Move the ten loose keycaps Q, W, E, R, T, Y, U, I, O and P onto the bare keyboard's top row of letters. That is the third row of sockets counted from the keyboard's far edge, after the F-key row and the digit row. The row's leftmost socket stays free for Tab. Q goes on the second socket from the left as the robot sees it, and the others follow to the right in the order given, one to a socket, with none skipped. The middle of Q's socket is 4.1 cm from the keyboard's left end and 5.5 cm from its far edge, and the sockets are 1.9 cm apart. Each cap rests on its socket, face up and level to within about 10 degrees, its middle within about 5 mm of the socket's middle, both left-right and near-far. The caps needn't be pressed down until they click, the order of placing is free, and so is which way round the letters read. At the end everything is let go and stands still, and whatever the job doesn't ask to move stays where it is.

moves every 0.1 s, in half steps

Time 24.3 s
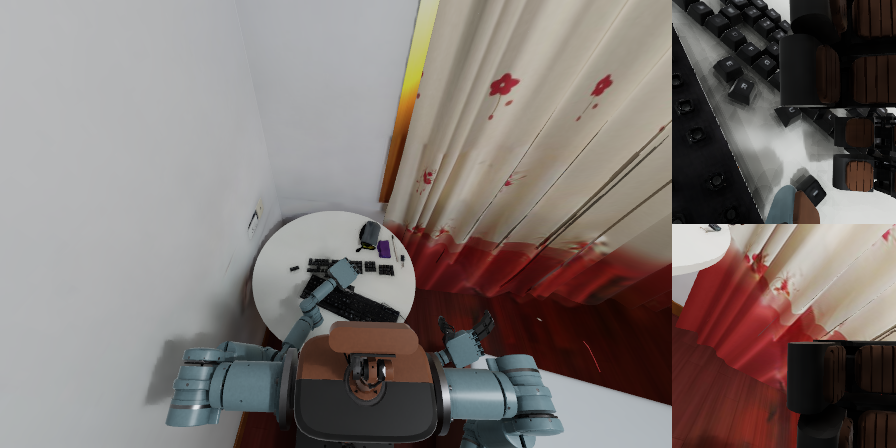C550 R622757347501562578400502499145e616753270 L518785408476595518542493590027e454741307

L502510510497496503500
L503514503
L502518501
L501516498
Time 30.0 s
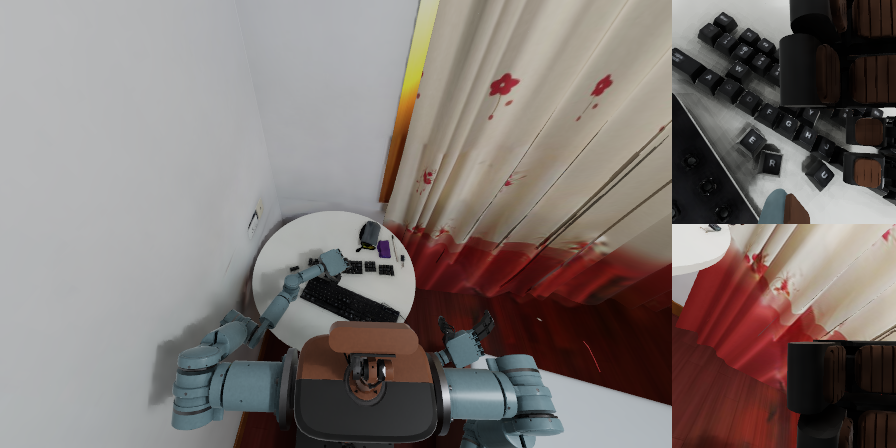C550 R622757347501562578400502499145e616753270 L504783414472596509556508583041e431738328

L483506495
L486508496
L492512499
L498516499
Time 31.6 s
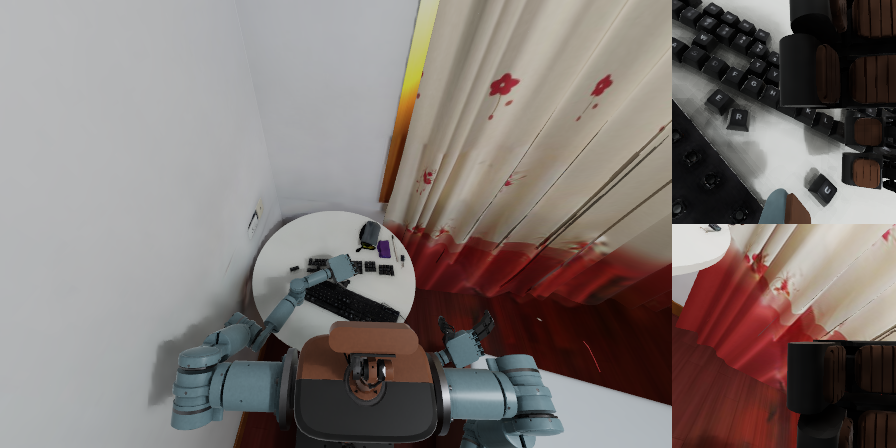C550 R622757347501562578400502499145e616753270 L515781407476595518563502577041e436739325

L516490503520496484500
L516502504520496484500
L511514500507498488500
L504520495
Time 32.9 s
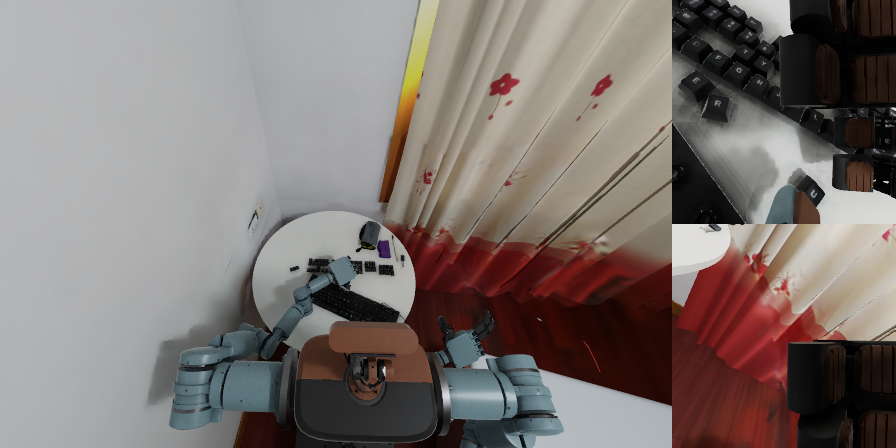C550 R622757347501562578400502499145e616753270 L518785409480596522559494580027e444740320

L504514502
L502518501
L501516498
L500510500
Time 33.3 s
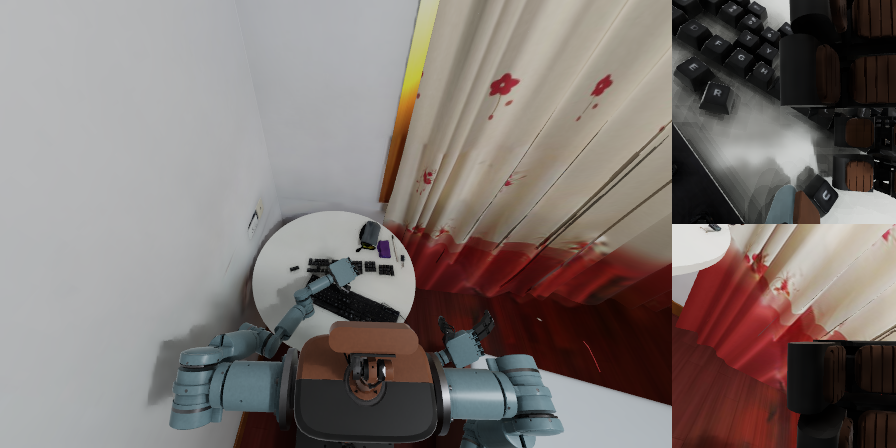C550 R622757347501562578400502499145e616753270 L518789409479596521559495580027e446738321

L501506503
L503502503
L504500502500500500488
L502500501500500500487
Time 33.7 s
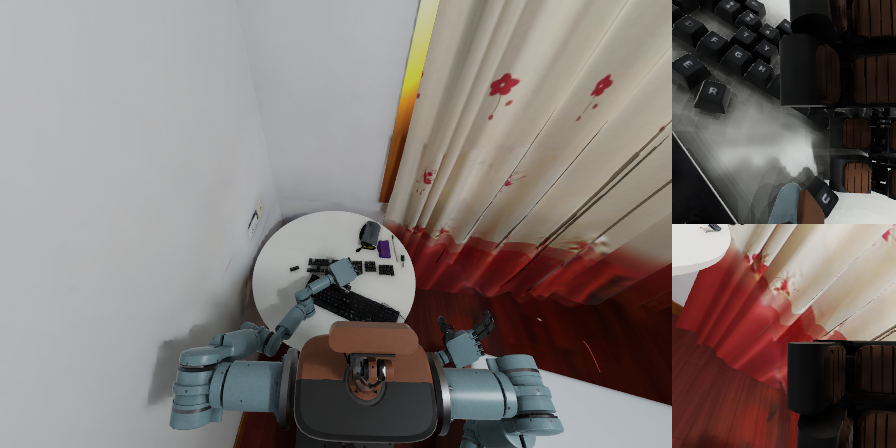C550 R622757347501562578400502499145e616753270 L518789409479596521559495580019e447738321

hold
hold
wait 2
L500480500
L498462499
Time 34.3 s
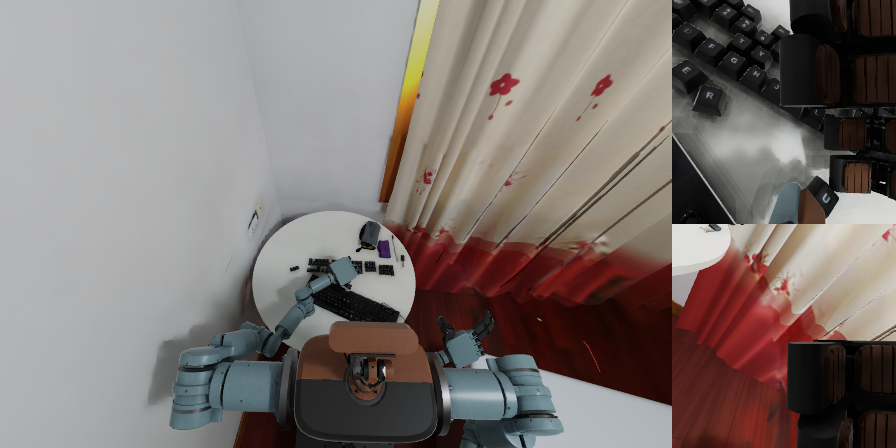C550 R622757347501562578400502499145e616753270 L519785410480596520559495581017e444739320

L485456478
L469460461
L449478437506502501500
L435500413508504501500
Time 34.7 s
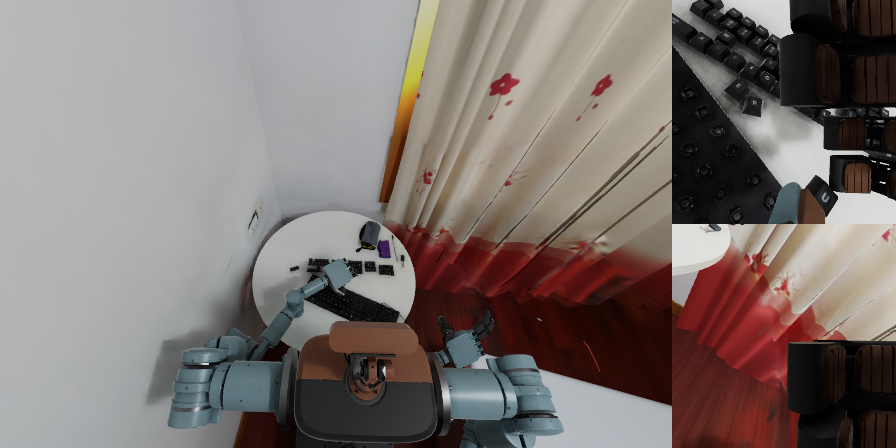C550 R622757347501562578400502499145e616753270 L511778399481596523560492580017e430747313

L447510425
L461508444503502499500
L479514474
L497522492
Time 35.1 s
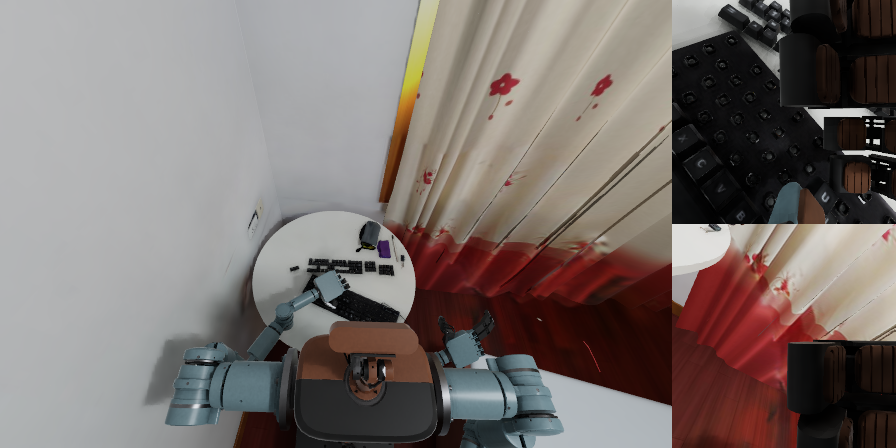C550 R622757347501562578400502499145e616753270 L504781389481595525561491579017e421751303

L501512498
hold
hold
hold
L500508500
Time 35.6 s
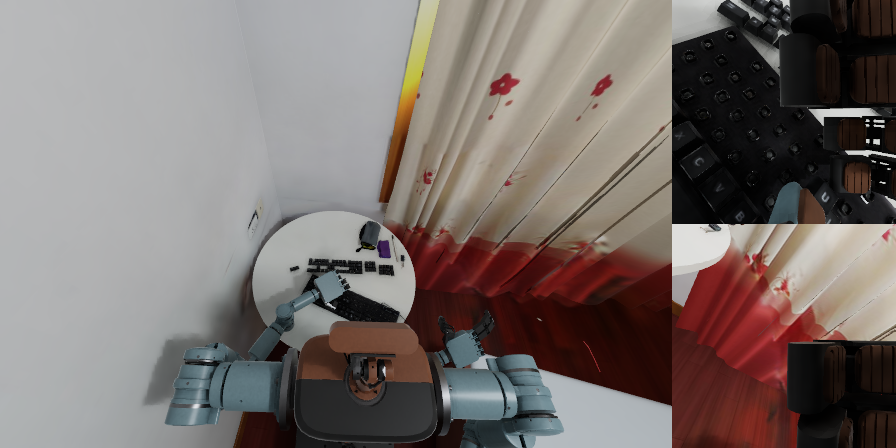C550 R622757347501562578400502499145e616753270 L504782389482595525561491579017e422752303

L500514500
L500514500
L500514500
L500510500
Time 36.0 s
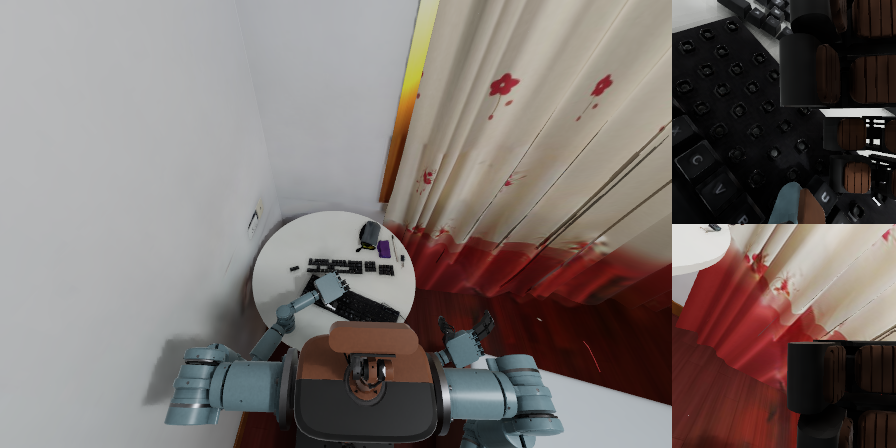C550 R622757347501562578400502499145e616753270 L504785389482595525561491579017e424752302

L501504498
L501502498500500500516
L500502500500500500516
L500500500500500500507
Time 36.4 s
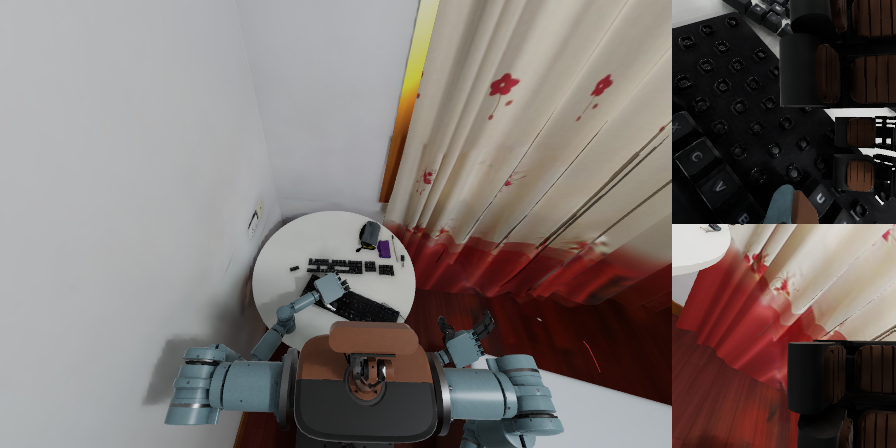C550 R622757347501562578400502499144e616753270 L504785389482595525561491579028e424752301

hold
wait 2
L499482502503500497500
L497464503509500493500
L497466501511500494515
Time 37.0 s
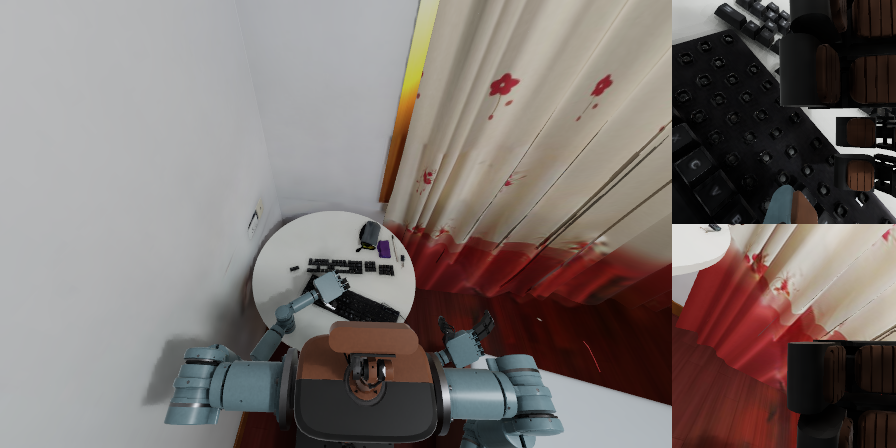C550 R622757347501562578400502499144e616753270 L504780390485594529560486578033e424752300

L499472497509500495515
L501486498503500497506
hold
hold
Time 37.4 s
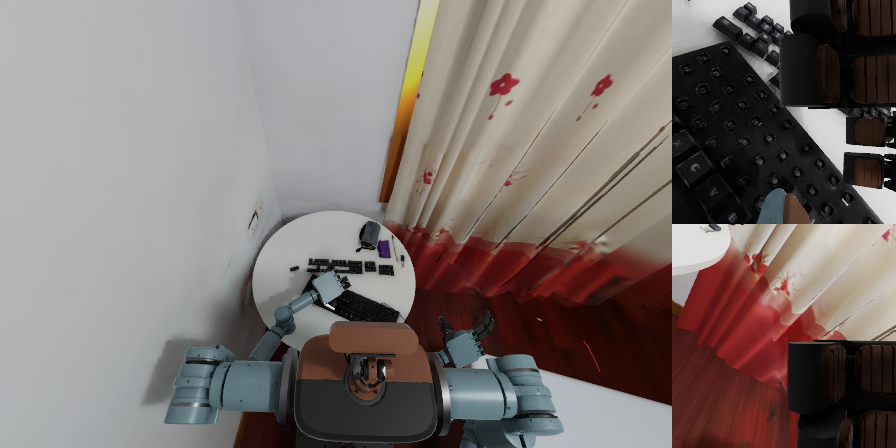C550 R622757347501562578400502499144e616753270 L504778389486594532560482578042e424753299

hold
L500500504e502500501
L501498513497494501500e513498501
L501496524497488503500e529498499
L501494533497484503500e542496498
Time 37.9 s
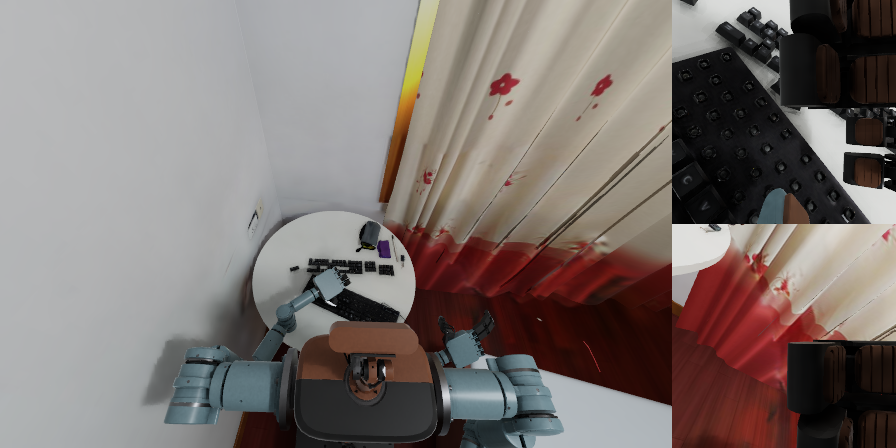C550 R622757347501562578400502499144e616753270 L504777393483594529556485582042e429752299

L498494540495478502500e551494498
L495496543494474504500e557490498
L492496544492472503500e564486499
L488500543490470502500e567482500
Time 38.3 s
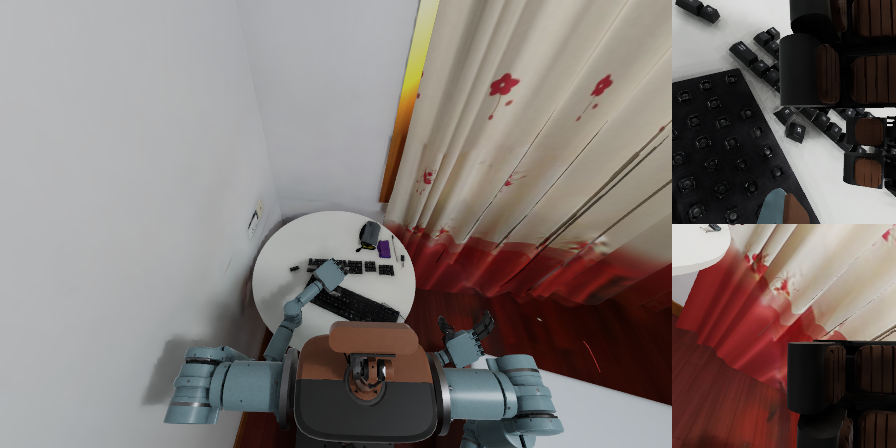C550 R622757347501562578400502499144e616753270 L502777403475595519538491592042e441750299

L486502538488470502500e568476499
L485504530487472501500e565474500
L485508524487472501500e560472502
L486510518487474501500e555472499
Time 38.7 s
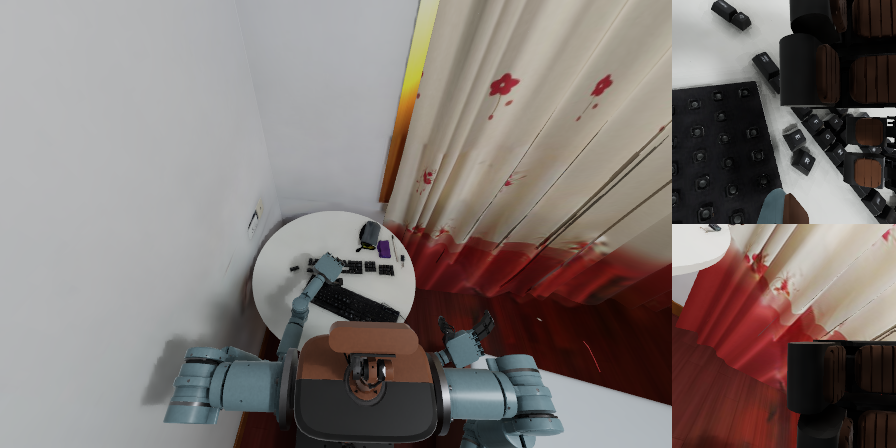C550 R622757347501562578400502499144e616753270 L499779409471596504517501599043e455744299

L489510511487478499500e546474500
L491510505489482500500e537478500
L493508501491486501500e529482499
L496504500496494500500e515490500
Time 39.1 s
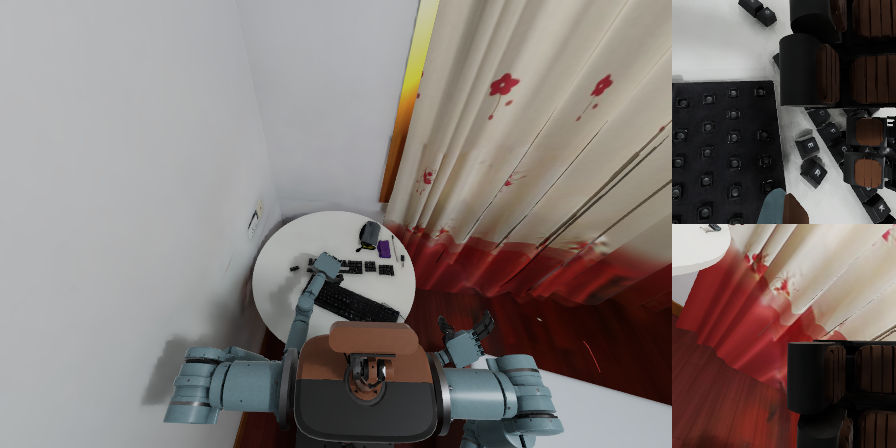C550 R622757347501562578400502499144e616753270 L497781411472596493504508600043e462740299

Le506496501
hold
hold
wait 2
L501506503
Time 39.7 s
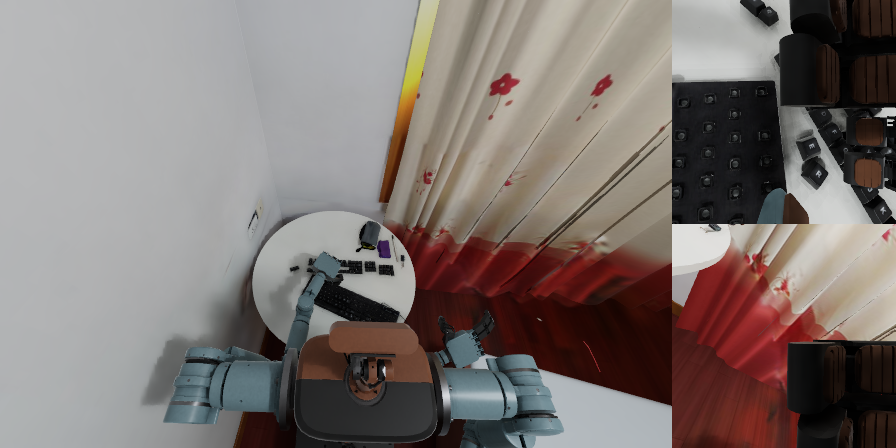C550 R622757347501562578400502499144e616753270 L497781410472596492504509600043e462740299

L500510504
L498510504
L499508502
L500506500
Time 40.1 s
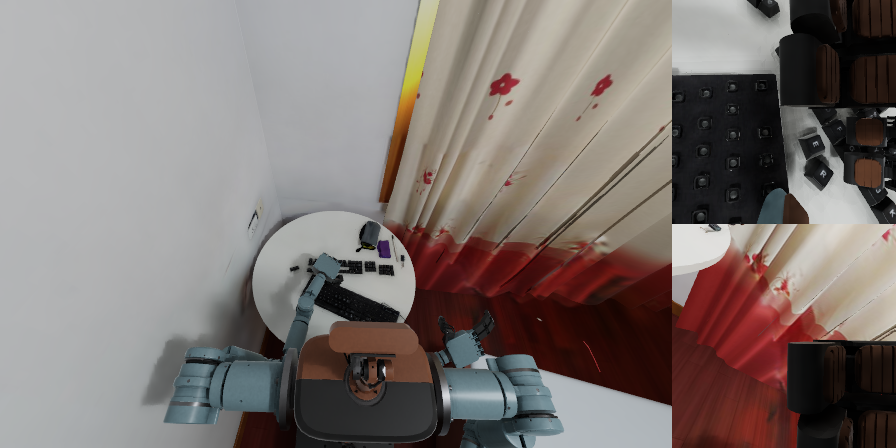C550 R622757347501562578400502499144e616753270 L497783411472596492504509599043e460741300

hold
hold
hold
L492500492502500501496
L487502484
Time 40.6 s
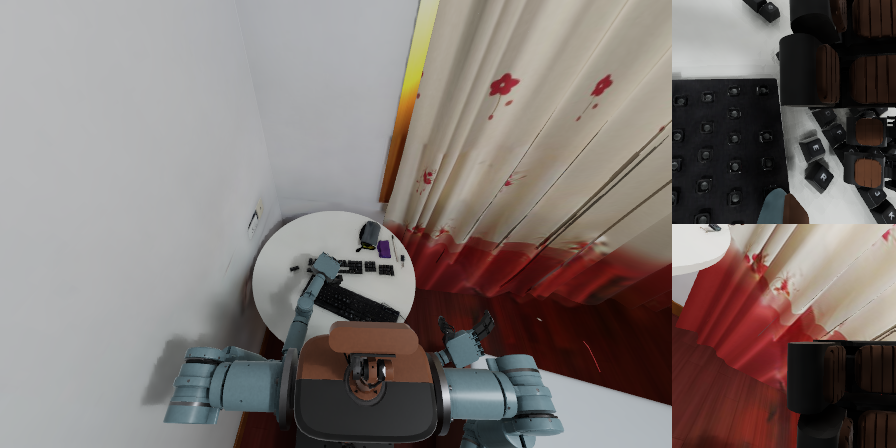C550 R622757347501562578400502499144e616753270 L496783410472596493504508600042e459742299

L488506486
L491506490
L496510494
L501516498
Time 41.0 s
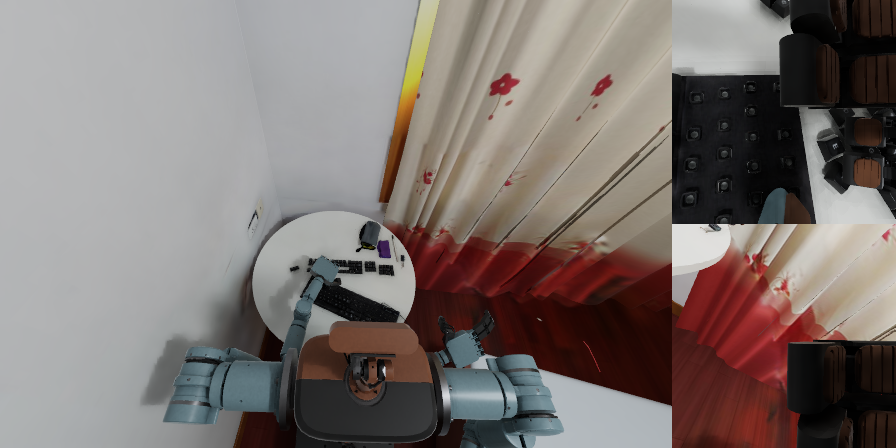C550 R622757347501562578400502499144e616753270 L495785408472596493504508600040e457743297

L506510501499506502500
L512502498499512502500
L519500497498518499500e471510516
L526500496500524500500e459514526
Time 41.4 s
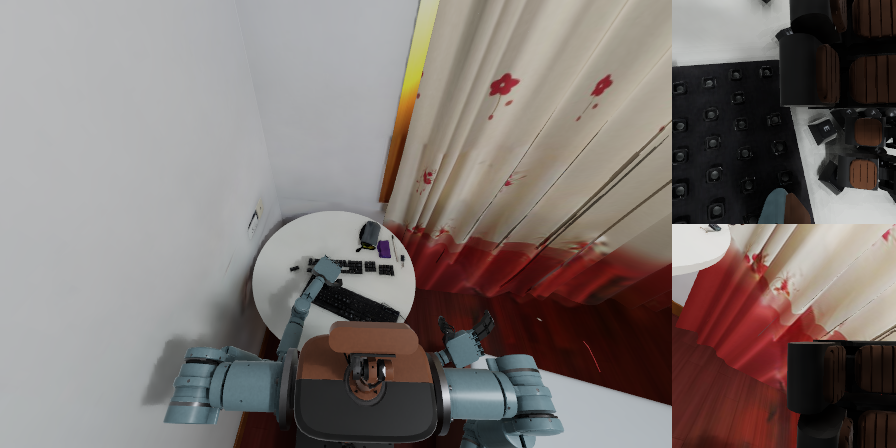C550 R622757347501562578400502499144e616753270 L498785408472596495515509599038e453745301

L522500499503526503500
L528502497500526500500
L524500499500526500500
L524498499500524500500
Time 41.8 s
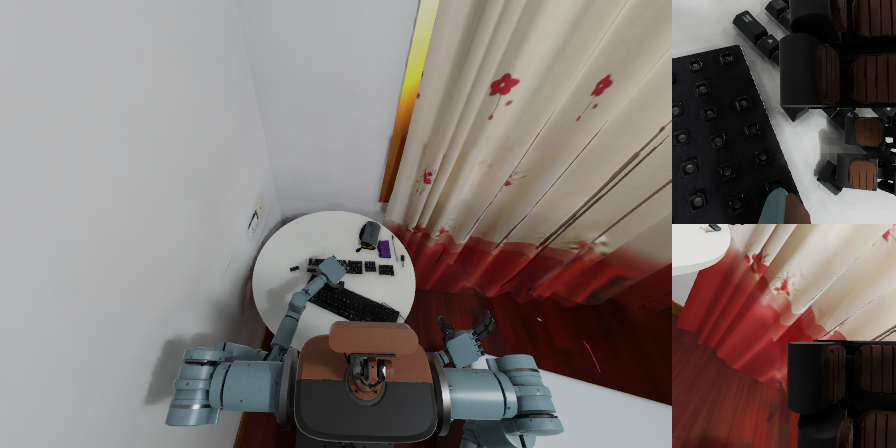C550 R622757347501562578400502499144e616753270 L504785407471596502534509594038e446746308

L527498498500524500500
L529500497500526500500
L528498501500526500500
L529500499500526500500
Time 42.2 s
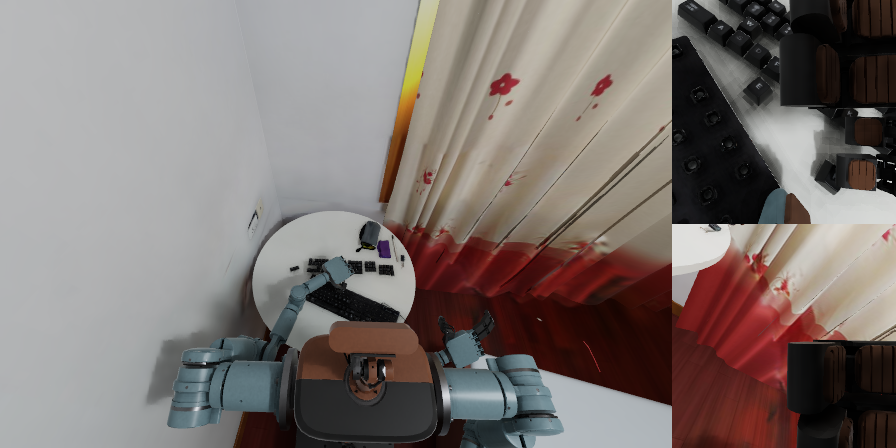C550 R622757347501562578400502499144e616753270 L510786406471596508552509585037e444743315

L522498499500520500500
L515498500500514500500
L509488499500506500500
L504480500
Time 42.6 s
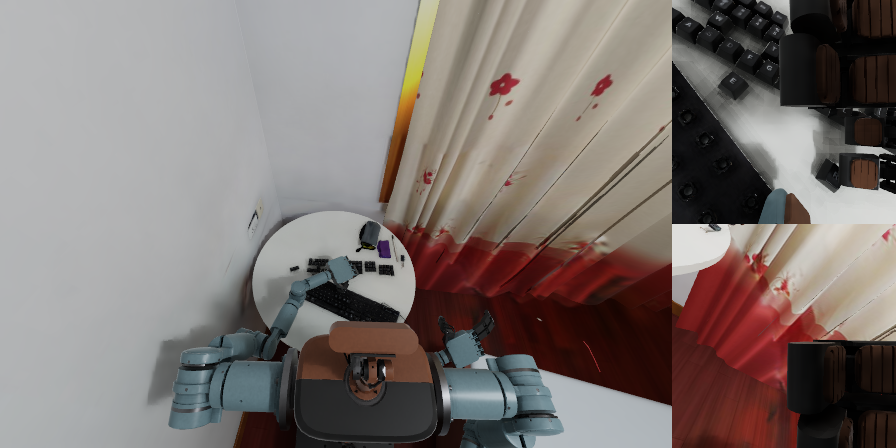C550 R622757347501562578400502499144e616753270 L514784406472596509559509580039e444741318

L505478504507492499506
L506474507511484494505
L512484503517474490500
L516494503523464488500
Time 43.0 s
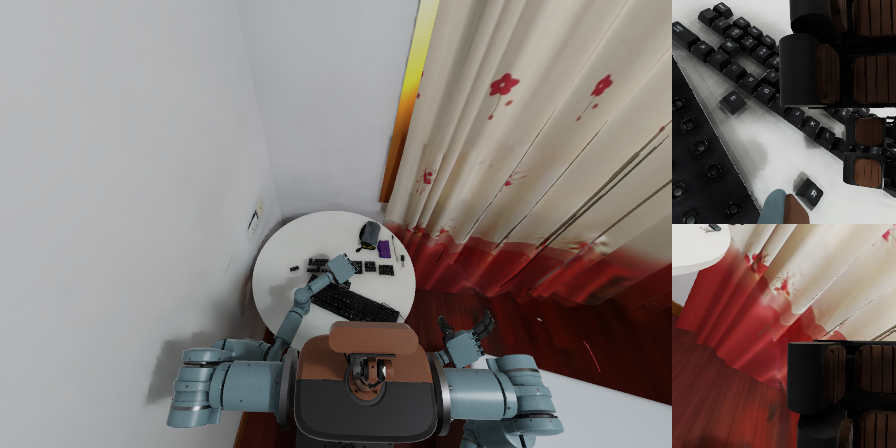C550 R622757347501562578400502499144e616753270 L514779408473595519546495589042e449743310

L520506493514472488500
L516508494508478491500
L511512494501488492500
L507520494496496494500
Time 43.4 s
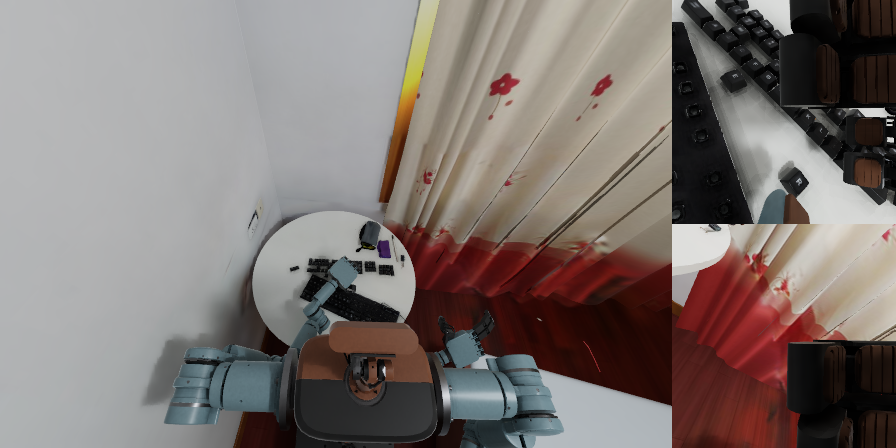C550 R622757347501562578400502499144e616753270 L517781408476595521534488593042e462739301

L500512500e491504505
Le488506503
hold
hold
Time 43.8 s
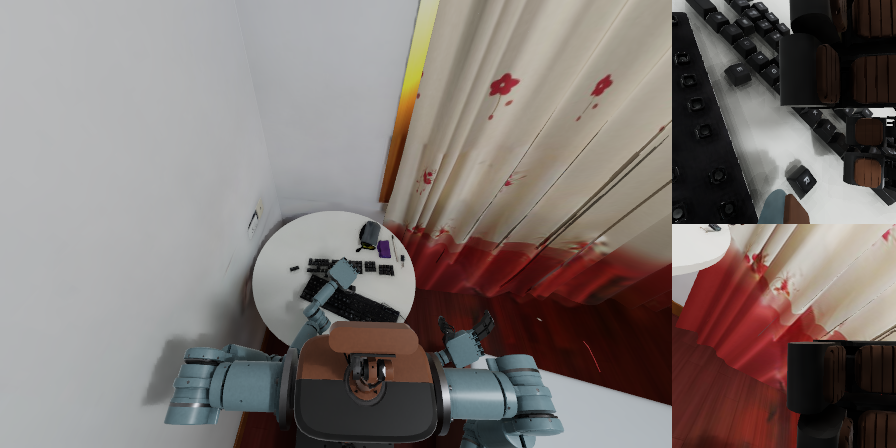C550 R622757347501562578400502499144e616753270 L517783407476595521534488593042e461739302

hold
L498504506495500502485
L493510512490500504485
L492512514492500503500
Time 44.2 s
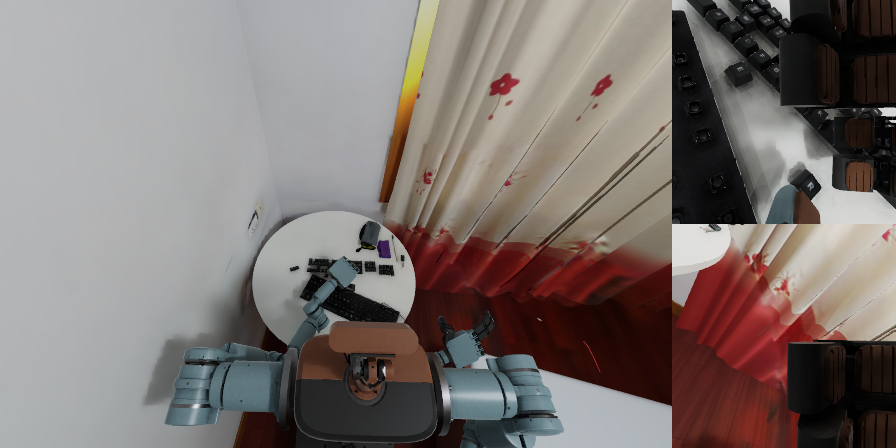C550 R622757347501562578400502499144e616753270 L516784409475595516534493594026e459740304

L494512508495502502500
L498516504e492500514
L499518502
L503512499
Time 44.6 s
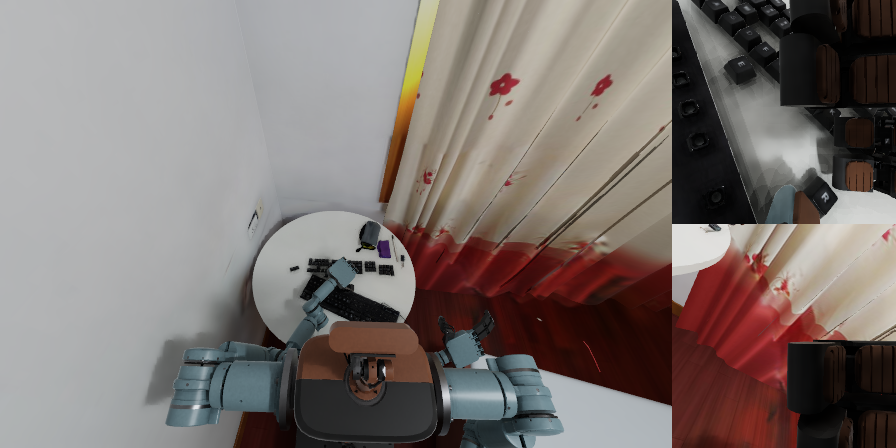C550 R622757347501562578400502499144e616753270 L515788409474595514535496594026e458739307

L499508502
L501506503
L501504503
L501502503500498500488
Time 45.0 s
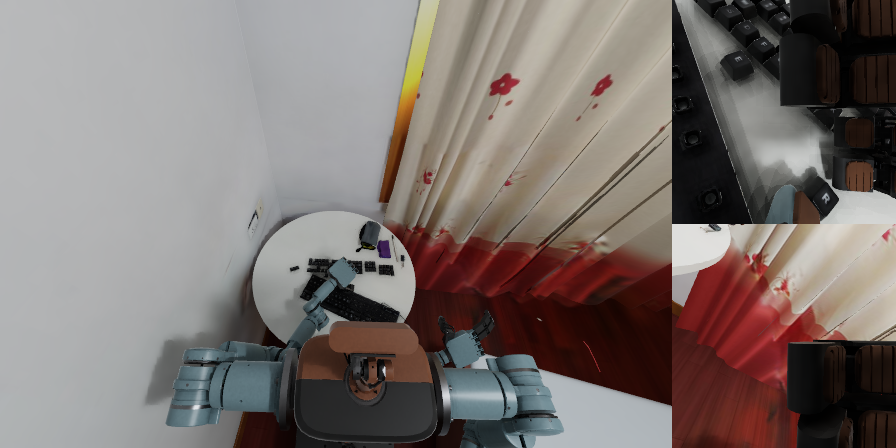C550 R622757347501562578400502499144e616753270 L516789410474595515534495594023e459739308

L500502500500498500488
Le488506503
Le485506504
hold
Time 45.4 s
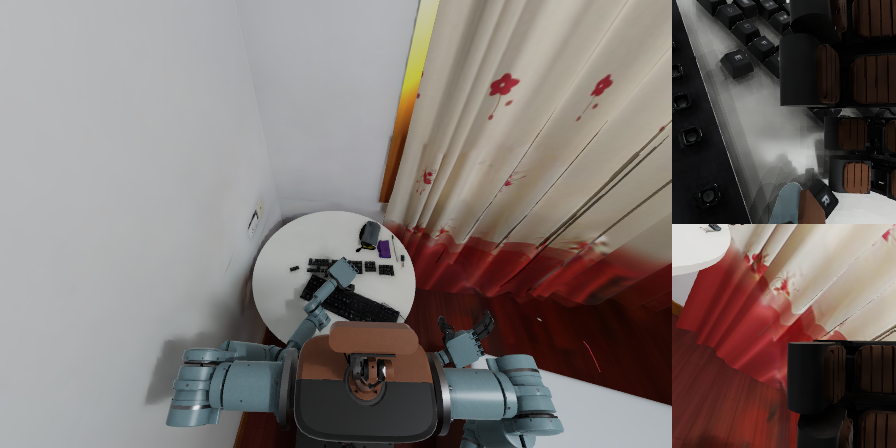C550 R622757347501562578400502499144e616753270 L516789410474595514534495594017e458739308

hold
hold
hold
hold
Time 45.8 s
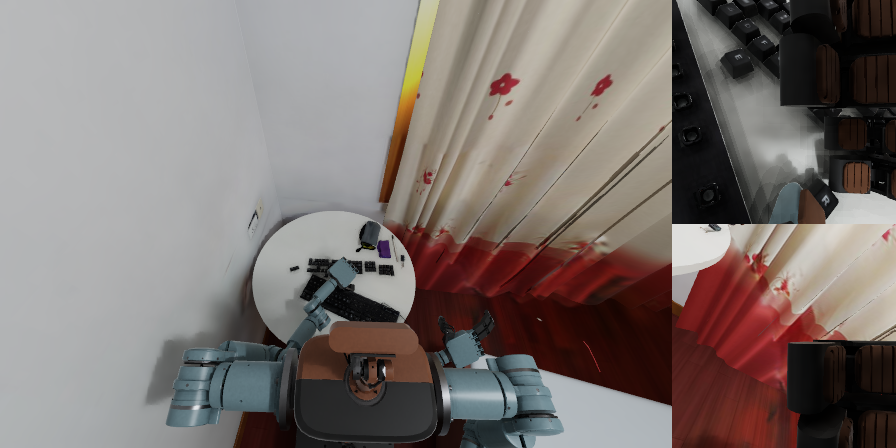C550 R622757347501562578400502499144e616753270 L516789410474596514534495594017e458739308

hold
hold
hold
L500480500
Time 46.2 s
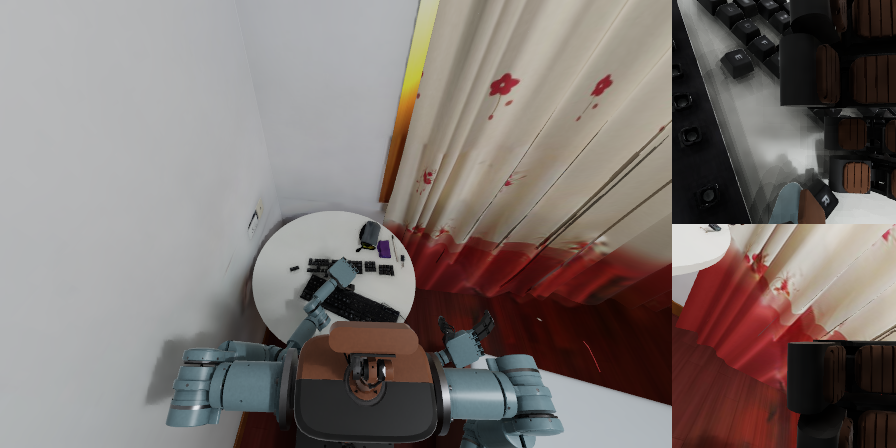C550 R622757347501562578400502499144e616753270 L516788410474596514534496594017e456740308

L500460500
L475454487504508502500
L448454474504514502500
L406478460507522503500
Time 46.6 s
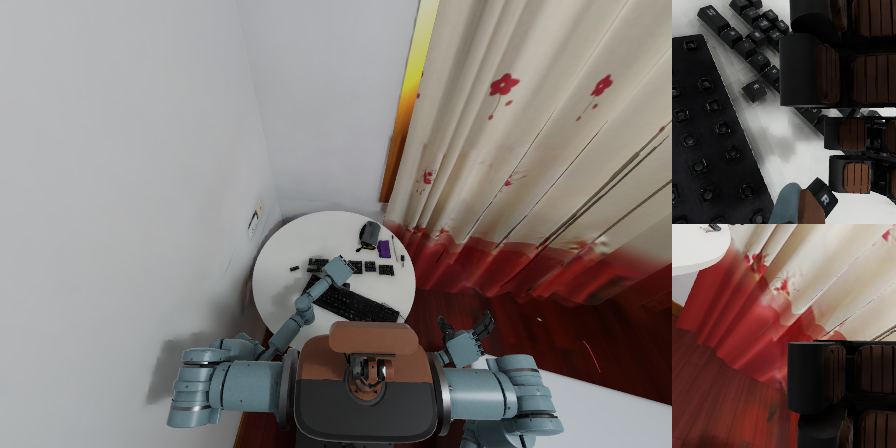C550 R622757347501562578400502499144e616753270 L509779405478596515540495591017e435747310

L385496444511530505500
L403506452506522502500
L431506464504516502500
L467514481500508500500
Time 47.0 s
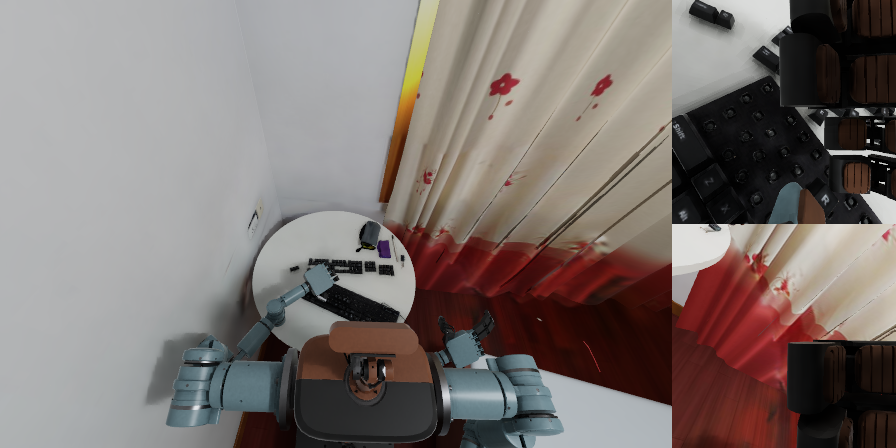C550 R622757347501562578400502499144e616753270 L492779396479595523554492584017e411749307

L490522498
L500512500
hold
hold
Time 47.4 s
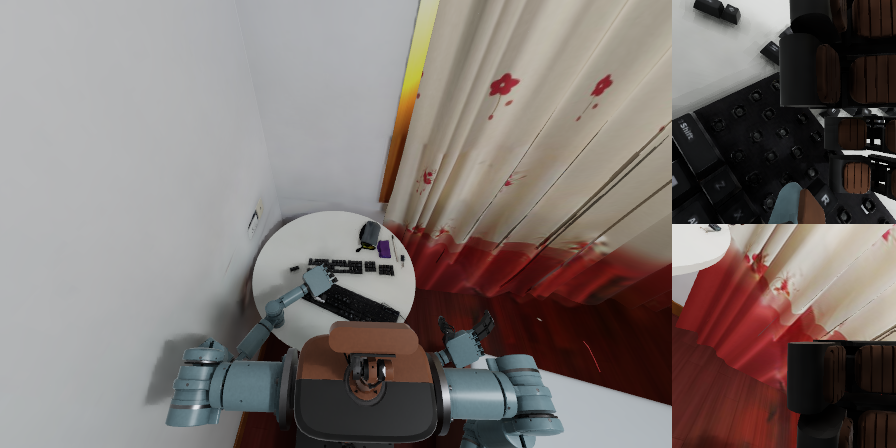C550 R622757347501562578400502499144e616753270 L491782396479595523554492584017e412750306

hold
L501510498
L503516499
L503516499
L500514500
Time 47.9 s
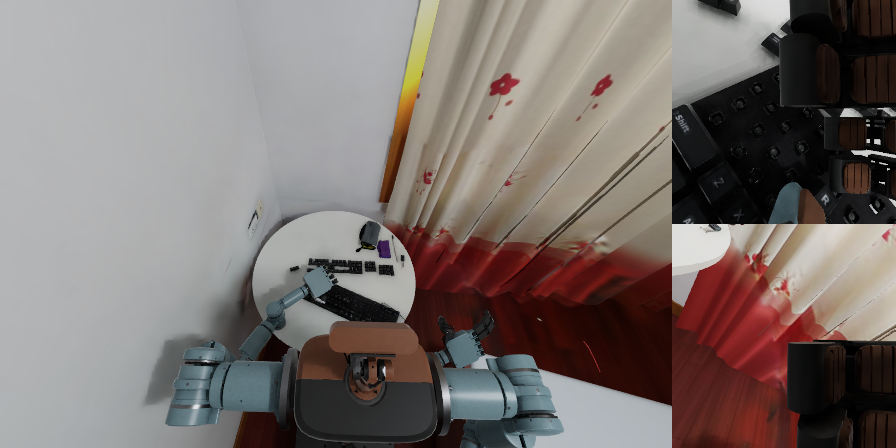C550 R622757347501562578400502499144e616753270 L491784396479595523554492583017e414751305

L500508500
L500504500
L500502500500500500516
L500502500500500500516
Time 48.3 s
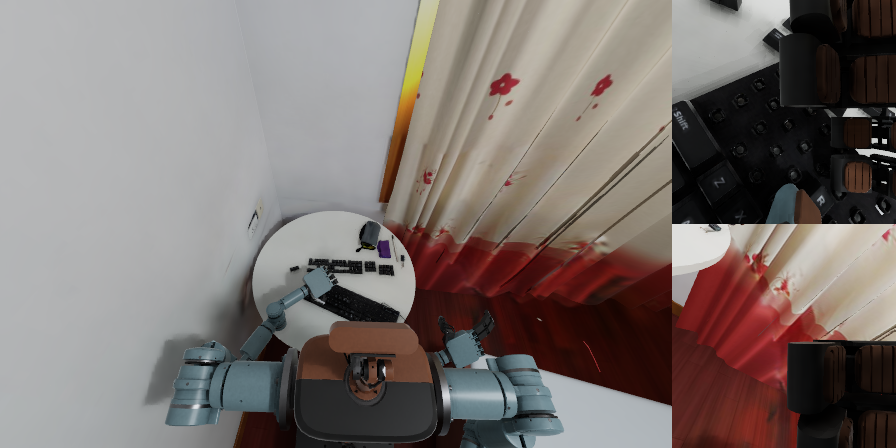C550 R622757347501562578400502499144e616753270 L491785396479595523554492584026e414751304

L500502500500500500506
hold
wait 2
L501484498
L501466498
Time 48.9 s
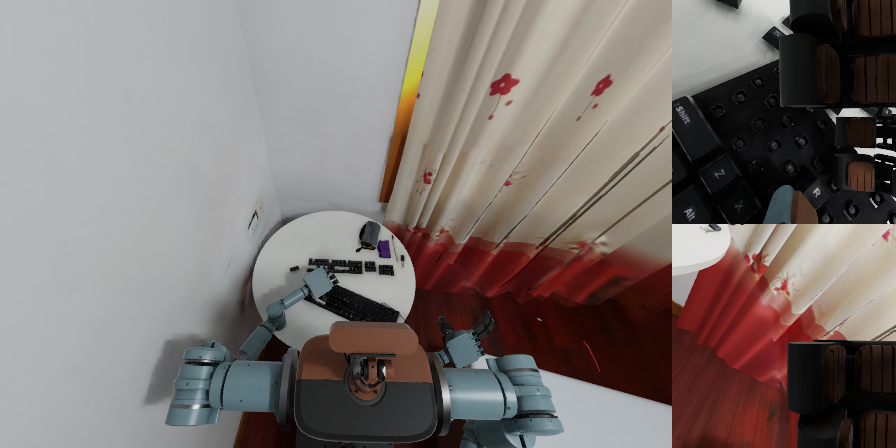C550 R622757347501562578400502499144e616753270 L492783395480596522554492584029e413750306

L498474536493502506508
L495490572485504511508
L492492590486502513510
L492496590484502513508
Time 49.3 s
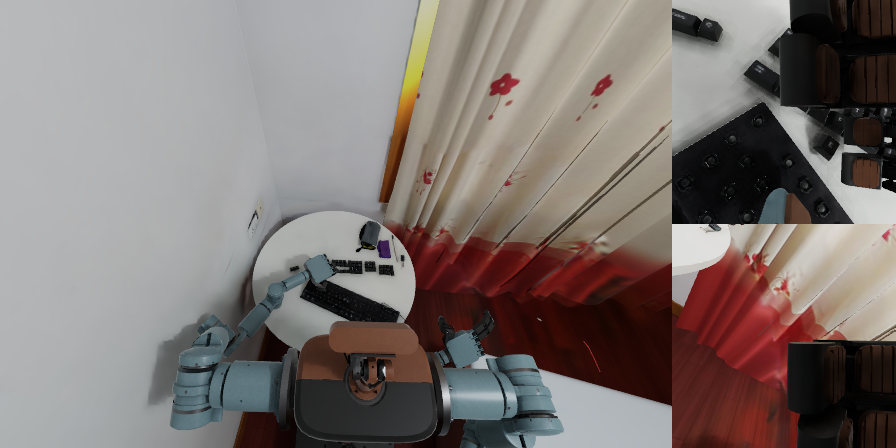C550 R622757347501562578400502499144e616753270 L490782409473596510555507583041e411741323

L496508550492502508500
L497512516
L501512498
L500504500
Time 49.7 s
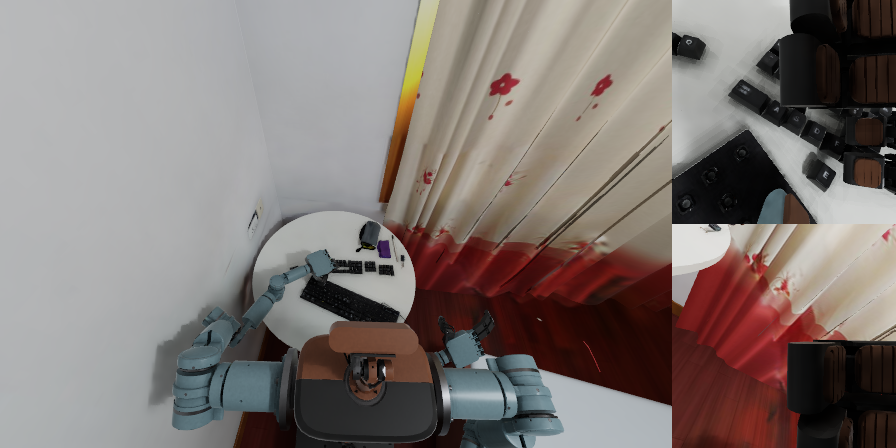C550 R622757347501562578400502499144e616753270 L490783413471595509556509582042e415738328

hold
hold
hold
L491500496500500500496
L482502492
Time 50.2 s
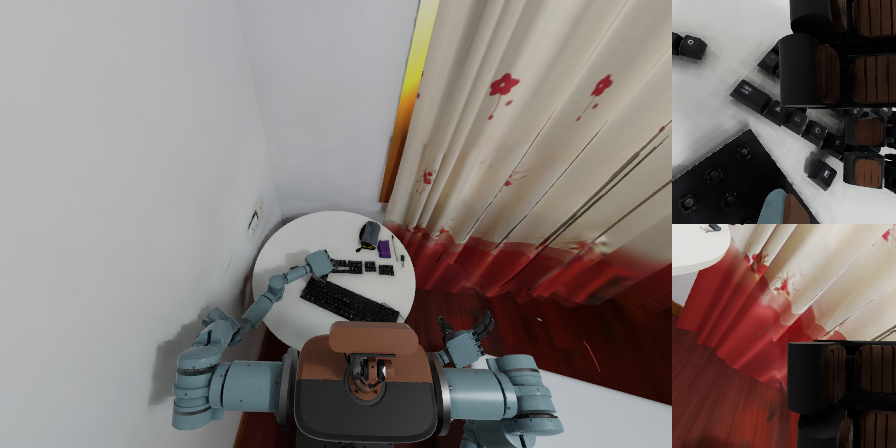C550 R622757347501562578400502499144e616753270 L489783413472595509556509582041e415738328

L482504492
L487502495
L494510498
L500516500
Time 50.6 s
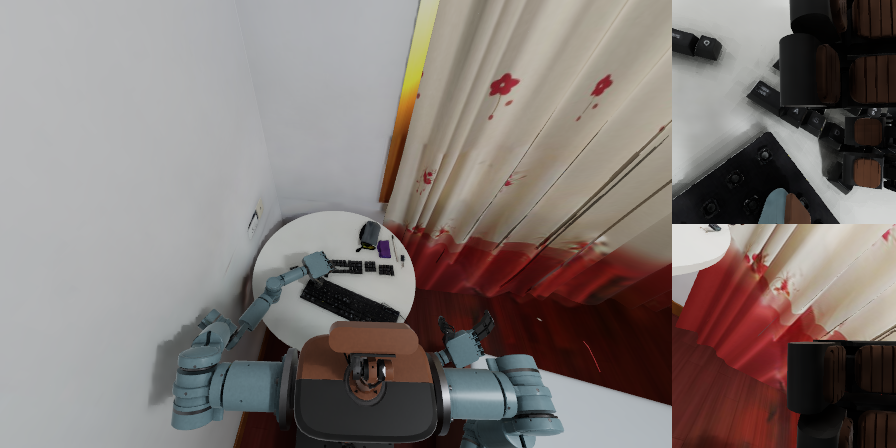C550 R622757347501562578400502499144e616753270 L487785412472595509556509583040e413739327

L510510496
L518504494
L530502491
L539500490
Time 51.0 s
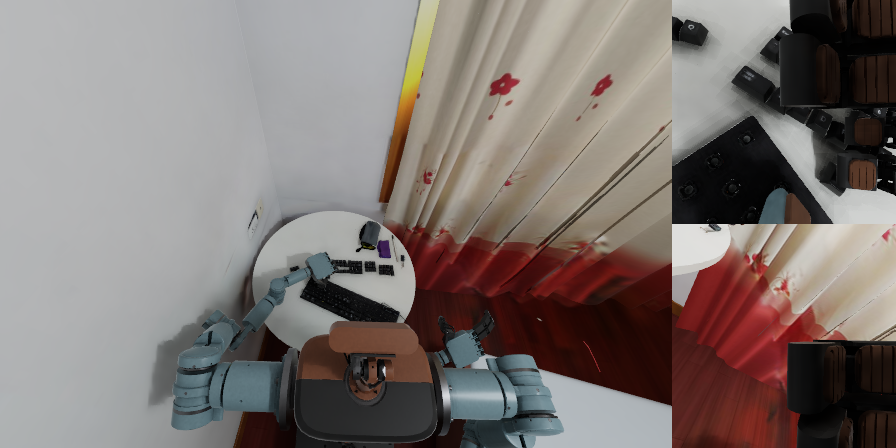C550 R622757347501562578400502499144e616753270 L492786411472595509556509583037e416739326

L541500489
L541500489
L542500488
L542500488
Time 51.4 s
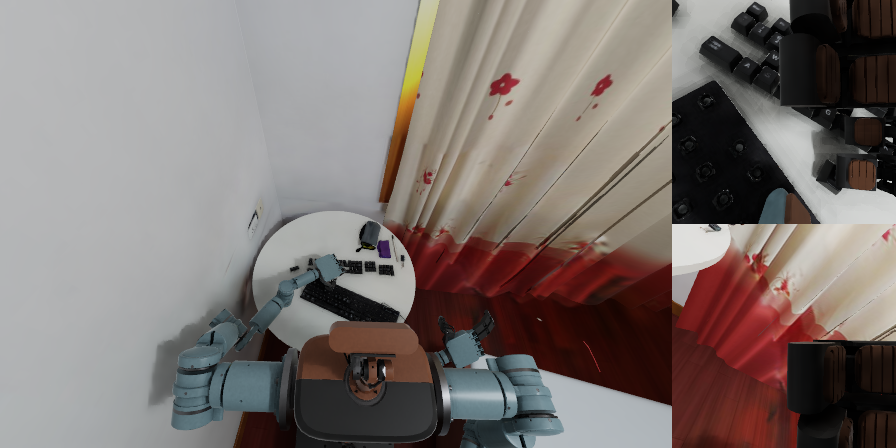C550 R622757347501562578400502499144e616753270 L500786409472595509556509583037e422740326

L541500489
L541500489
L541500489
L544500488
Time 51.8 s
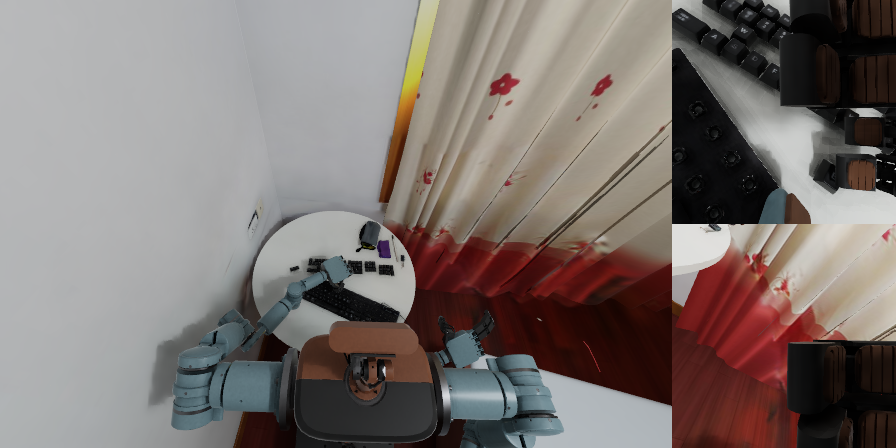C550 R622757347501562578400502499144e616753270 L509786407472595509556508583037e428739326

L534500491
L525500493
L513488499
L504476502
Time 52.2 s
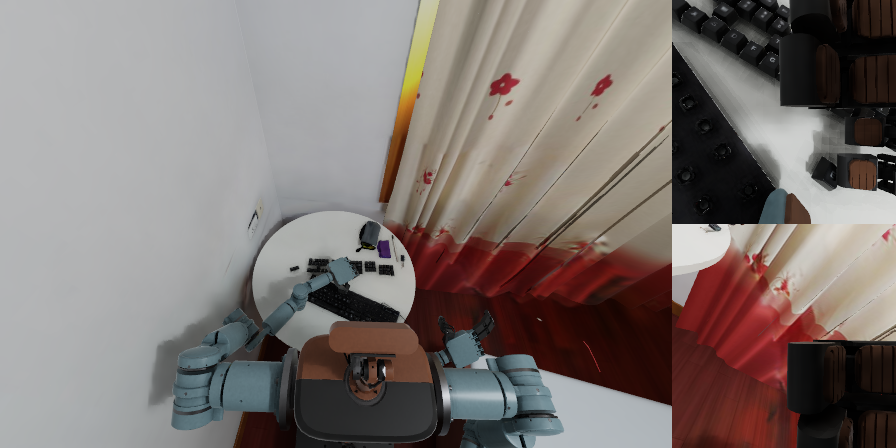C550 R622757347501562578400502499144e616753270 L514785405472596508556509582038e432739324

L504476506510488496507
L509480508522476490506
L514494502523474488500
L522502499520472484500
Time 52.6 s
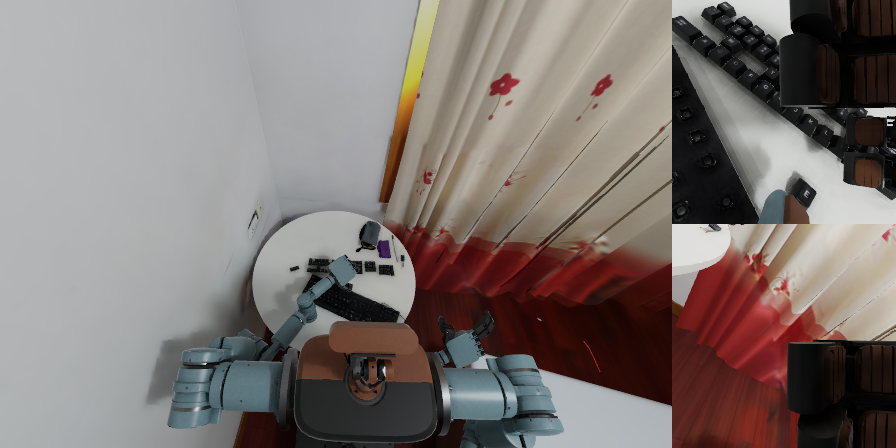C550 R622757347501562578400502499144e616753270 L516780408473594522543491590043e443744312

L514516493507482488500
L508526491498492490500e548486475
L506512496
hold
